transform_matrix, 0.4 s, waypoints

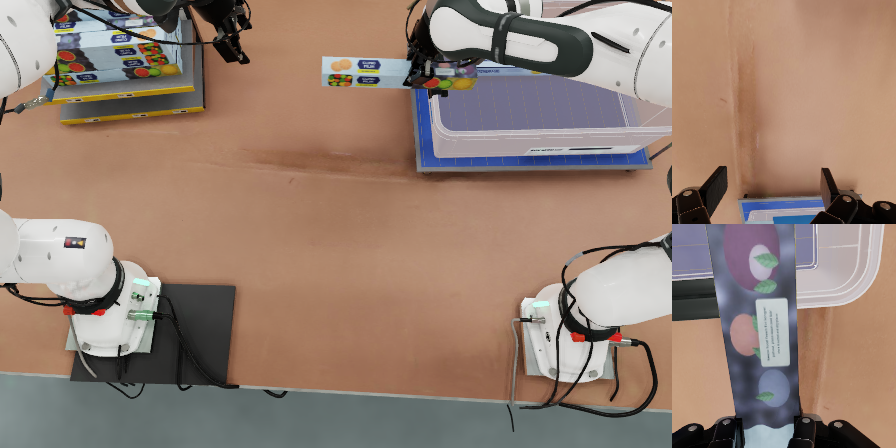R 448 -123 290, -2 26 -97, -100 -4 1, 37. L 460 215 345, 7 -28 -96, 100 3 6, 80. Camera -196 -1 1142, 33 1 -94, 5 -100 0
right matrix: 0.038 -0.999 -0.020 0.448 -0.965 -0.042 0.258 -0.123 -0.258 0.010 -0.966 0.290; gripper: 0.037
left matrix: -0.017 0.998 0.066 0.460 0.960 0.035 -0.279 0.215 -0.280 0.059 -0.958 0.345; gripper: 0.080

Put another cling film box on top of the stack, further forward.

right matrix: 0.015 -1.000 -0.005 0.451 -0.966 -0.015 0.259 -0.045 -0.259 0.001 -0.966 0.285; gripper: 0.000
left matrix: -0.021 1.000 0.012 0.454 0.965 0.023 -0.260 0.140 -0.260 0.006 -0.966 0.340
